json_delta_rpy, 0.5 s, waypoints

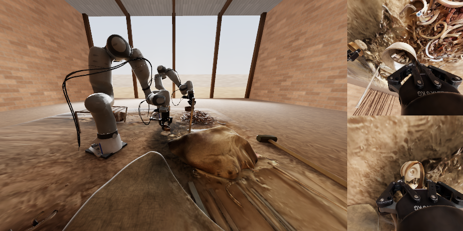R 261 -23 62, 0 0 -100, 55 83 0, 61. L 440 383 194, 25 -36 -90, 58 80 -16, 9. Camera 628 -797 426, -33 90 -27, 94 35 0

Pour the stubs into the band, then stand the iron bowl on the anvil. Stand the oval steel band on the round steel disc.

{"right": {"position": {"x": 2.0, "y": 1.4, "z": 0.0}, "rotation": {"roll": 0.0, "pitch": -0.1, "yaw": 0.0}, "grip": 0.25}, "left": {"position": {"x": 1.2, "y": 0.9, "z": -0.7}, "rotation": {"roll": 0.0, "pitch": -0.1, "yaw": 0.1}, "grip": 0.00}}
